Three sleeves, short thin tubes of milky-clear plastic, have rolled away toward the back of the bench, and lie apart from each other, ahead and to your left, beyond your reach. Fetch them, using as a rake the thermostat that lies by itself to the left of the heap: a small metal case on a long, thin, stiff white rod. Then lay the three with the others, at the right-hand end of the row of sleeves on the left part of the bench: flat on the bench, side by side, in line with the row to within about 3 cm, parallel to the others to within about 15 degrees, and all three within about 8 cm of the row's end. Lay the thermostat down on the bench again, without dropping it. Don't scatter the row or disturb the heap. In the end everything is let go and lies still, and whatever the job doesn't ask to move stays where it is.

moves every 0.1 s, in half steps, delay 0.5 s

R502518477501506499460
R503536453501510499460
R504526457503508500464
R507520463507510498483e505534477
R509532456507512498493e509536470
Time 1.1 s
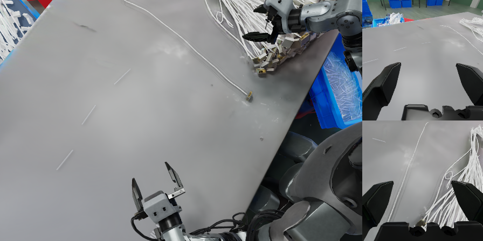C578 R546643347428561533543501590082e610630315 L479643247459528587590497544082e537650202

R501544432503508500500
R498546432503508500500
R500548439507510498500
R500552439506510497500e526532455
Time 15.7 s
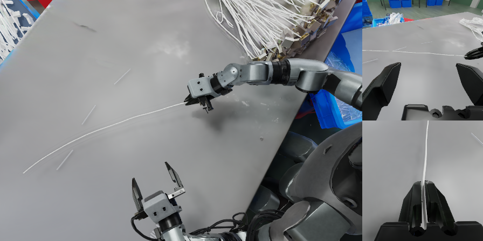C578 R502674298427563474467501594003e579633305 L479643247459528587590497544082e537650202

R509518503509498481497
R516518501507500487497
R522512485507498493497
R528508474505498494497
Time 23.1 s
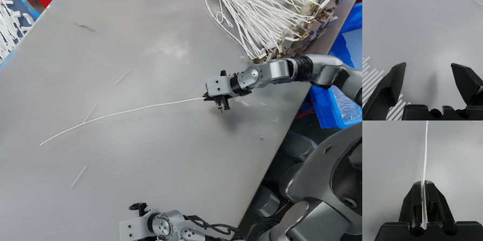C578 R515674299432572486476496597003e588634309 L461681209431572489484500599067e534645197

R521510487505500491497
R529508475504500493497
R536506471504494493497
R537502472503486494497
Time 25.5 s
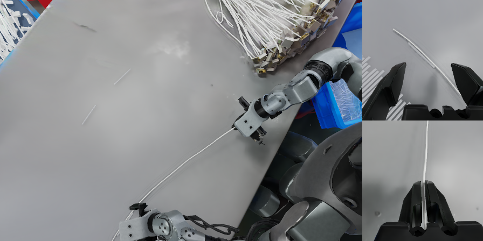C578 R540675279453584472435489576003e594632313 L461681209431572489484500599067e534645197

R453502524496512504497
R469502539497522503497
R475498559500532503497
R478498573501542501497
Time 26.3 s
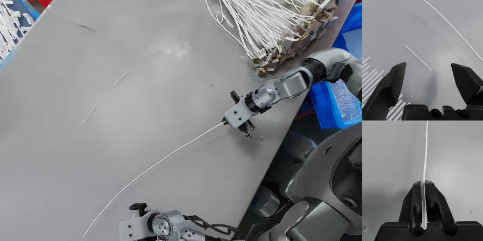C578 R530675286445580476448489585003e593633312 L461681209431572489484500599067e534645196

R496502543501524499497 L497502483
R497502535500522500497 L497502486
R495500537500520500497 L497502483
R497500530499516499497 L498502484
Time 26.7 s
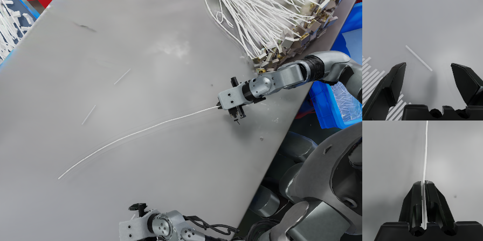C578 R527674299440580491472490595003e594634311 L461680208431572489485500599067e534644196

R496500524500514497497 L497500486
R496498519500512500497 L498500490
R496498519500510500497 L498500493
R498498520500510500497 L500500494
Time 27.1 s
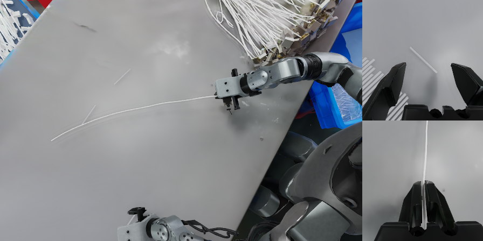C578 R526675306440580499485490598003e593635311 L461681206432572490485500599067e533643195

R498500517500510500497 L498500496
R496498513500508500497 L498500496
R499498507e497492506
Re499490507
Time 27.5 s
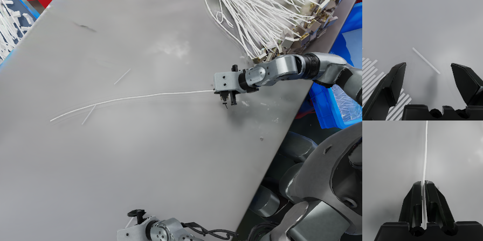C578 R526675309440580504492490599003e592635310 L460681205432572490485500599067e534643195

hold
R501502496
hold
hold
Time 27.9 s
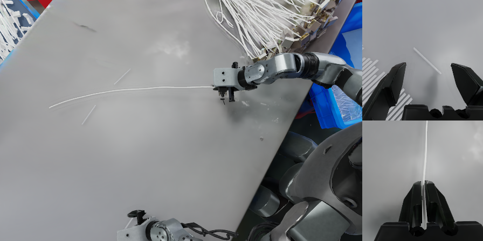C578 R525675312441580507498490599003e592635310 L460681204432572489484500599067e534643195

hold
hold
hold
L497504500500494500460
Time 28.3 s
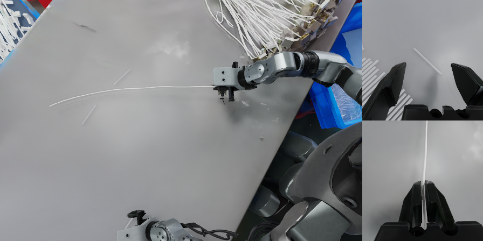C578 R525675312441580507498490600003e592635311 L460681204432572489484500599067e534643195

L494510500501488499460
L494516500501482496471
L499524499501482493490
L500524500498486493500
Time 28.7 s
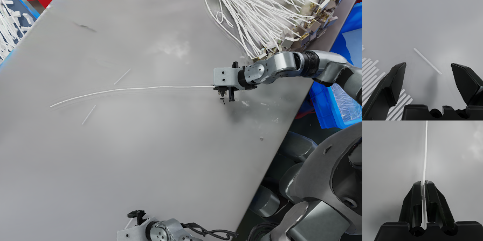C578 R525675312441580507497490599003e592634311 L460681204432572489484500599067e533643195

L501526501498486493500
L502526504500486492500
L500526506500486492500
L500528506500486492500
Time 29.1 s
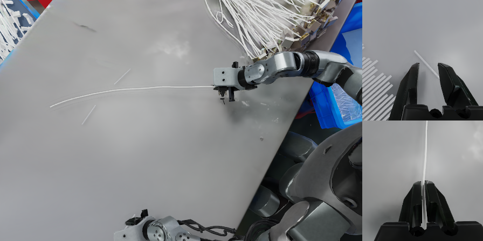C578 R525675312441580506497490599003e592634311 L458681204433572484475498597025e532644198

L500526506498488493500
L502526504498490493500
L503526506497492494500
L502526507497494494500
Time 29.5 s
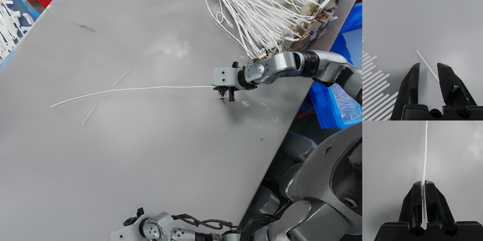C578 R525675312441580507497490599003e592634311 L457684203436574478465497594025e529644201

L500524508497494494500
L500524508497496494500
L502522510497498494500
L505522510
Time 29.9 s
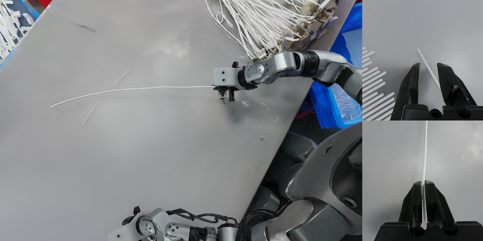C578 R525675312441580507497490599003e592634311 L456686203440576474457497590025e527644205

L503522511
L503522511
L502520513
L502520513
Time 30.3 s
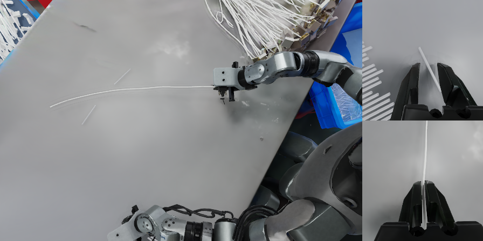C578 R525675312441580507497490599003e592634311 L456690202444577470451498587025e526644208

L506526514497506497500
L509532514497506494500
L513536515498506493500
L500500500500500500500
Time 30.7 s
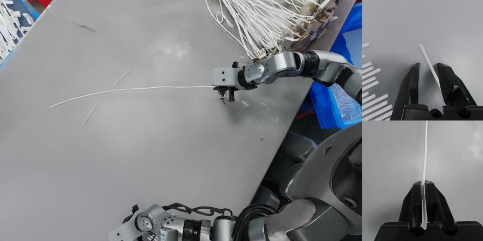C578 R525675312441580507497490599003e592634311 L455692202444577469450498587025e525644209

L500500500
L503504503
L502506507
L503504508499502499476
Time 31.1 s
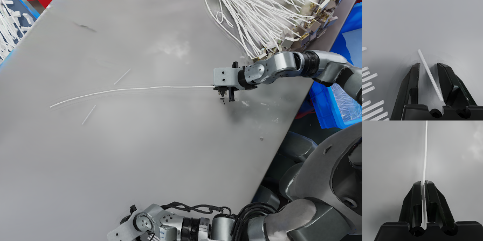C578 R525675312441580507497490599003e592634311 L453692202441574468449496586025e524644210

L503504508499502499476
L507482513500514500489
L510460515500524500500
L513454518503536500500
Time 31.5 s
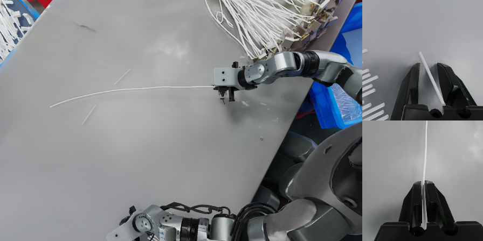C578 R525675312441580507497490599003e592634311 L453692201441574468449497586025e524643210

L509454520503540503500
L518466522503542503497
L523470525504544504497
L537472522506544505497
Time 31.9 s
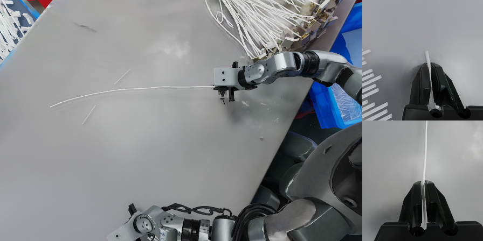C578 R525675312441580507497490599003e592634311 L455690200441574470454499589004e526644206

L549472521506544505497
L562472525506542508497
L569472526506540508497
L550476523506528508497
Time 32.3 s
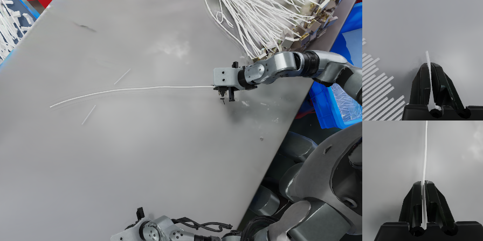C578 R525675312441580507497490599003e592634311 L458685201435574482473500596004e531643198

L549478521507524510497e555498477
L557484515506522508497e563496480
L564486505500524508497
L540486505499516507497
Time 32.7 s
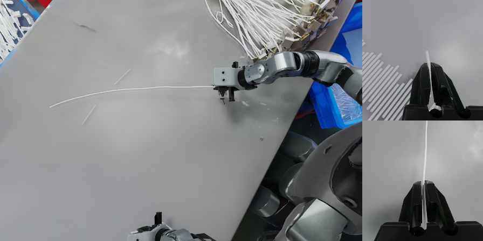C578 R525675312441580507497490599003e592634311 L470682203432573501501499600004e542641187

L530486506502514507497
L530490503502512504497
L534494499500510506497
L528492499500508506497
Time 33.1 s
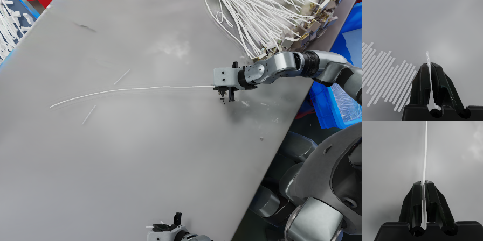C578 R525675312441580507497490599003e592634311 L481680206431571514517496599004e552640182

L524494498499506504497
L521498498499506501497
L520498497500506500497
L520500497500506500497
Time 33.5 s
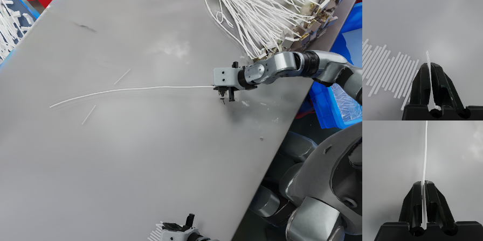C578 R525675312441580507497490599003e592634311 L486679208430569521525496597004e558637180

L521500495
L518500495499502501497
L513502495
L507504496
